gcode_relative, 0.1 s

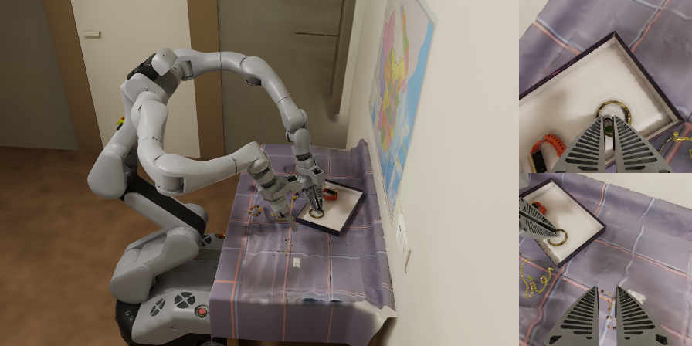R 518 -222 117, 37 16 -91, 41 -91 0, 29. L 613 3 31, 29 -10 -95, -78 -60 -17, 14. Camera 539 -1547 1255, -9 82 -56, 99 11 0

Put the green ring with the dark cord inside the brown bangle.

T1 G91 G1 X0.0 Y0.0 Z0.0 A0.0 B0.0 C0.0 S29.6
T2 G91 G1 X1.5 Y-0.8 Z-1.0 A0.0 B0.0 C0.0 S9.8
